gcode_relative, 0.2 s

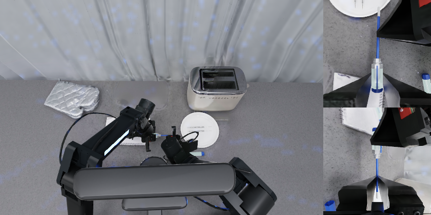R 357 -59 100, 75 11 -65, 66 -6 75, 3. L 368 12 103, 5 -27 -96, -100 1 -5, 18. Camera 70 -19 929, 47 -1 -89, -6 -100 -2

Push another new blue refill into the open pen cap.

T1 G91 G1 X-0.5 Y0.3 Z-0.7 A0.0 B0.0 C0.0 S0.0
T2 G91 G1 X-0.5 Y0.6 Z0.2 A0.0 B0.0 C0.0 S0.0
